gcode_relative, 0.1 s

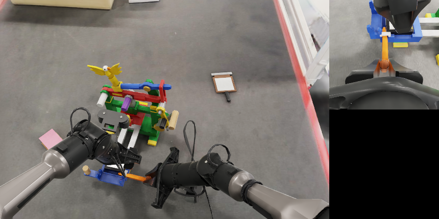R 275 20 75, 18 72 -67, 97 -24 0, 15. L 331 114 98, 25 -6 -97, 25 97 0, 80. Camera 22 -23 795, 56 0 -83, 1 -100 0

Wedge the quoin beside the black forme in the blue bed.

T1 G91 G1 X0.0 Y0.0 Z0.0 A0.0 B0.0 C0.0 S0.0
T2 G91 G1 X0.8 Y-0.3 Z-2.6
